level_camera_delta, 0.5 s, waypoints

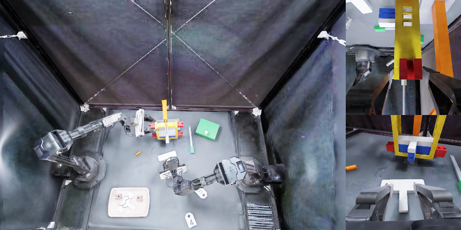R -22 1183 307, -26 44 86, 96 -1 29, 37. L -97 1038 460, 77 64 5, -6 0 100, 42. Camera 1236, 0 89 45, 100 0 0

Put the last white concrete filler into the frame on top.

R502505488500496501501 L500500500500500500459
